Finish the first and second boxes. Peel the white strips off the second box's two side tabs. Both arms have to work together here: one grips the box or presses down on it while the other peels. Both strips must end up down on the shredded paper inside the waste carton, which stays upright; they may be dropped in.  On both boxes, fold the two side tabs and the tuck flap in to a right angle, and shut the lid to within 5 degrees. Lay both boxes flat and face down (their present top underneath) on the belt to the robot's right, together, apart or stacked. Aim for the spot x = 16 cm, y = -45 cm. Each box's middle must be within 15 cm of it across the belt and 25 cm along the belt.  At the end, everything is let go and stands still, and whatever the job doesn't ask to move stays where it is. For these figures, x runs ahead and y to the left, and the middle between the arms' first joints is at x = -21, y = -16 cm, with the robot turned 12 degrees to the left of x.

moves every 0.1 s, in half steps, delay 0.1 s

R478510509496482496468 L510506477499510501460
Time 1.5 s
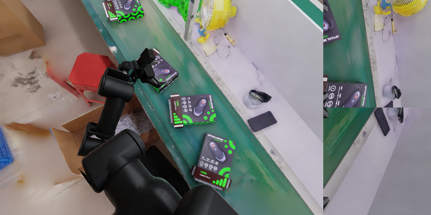C572 R650682186536558573590497457107e554668121 L504683348577556529535501406107e438676256

R454518517490464493468 L520510453500518503460
R440532518487458493476 L531518422500522503460
R434534521487458493494 L540524401499524504460
R429536521487458493500 L544528391499524504460e466482449
R430534522487456493500 L546526389499522504460e460478452
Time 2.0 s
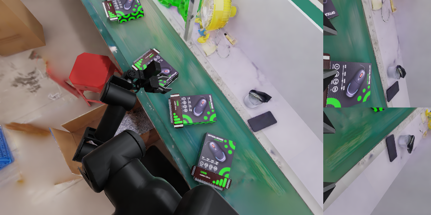C572 R637687192516563576599488489075e552663114 L511686331580558517519502402046e434674249

R432536524487458493500 L543528387499524504463
R432536524487458493500 L545526387499524504476
R430536525488456495500 L544528388497522503492
R432534527487456493500 L545526387497524503500e464472483
R433534528487458493500 L544526388499524504500e462470497
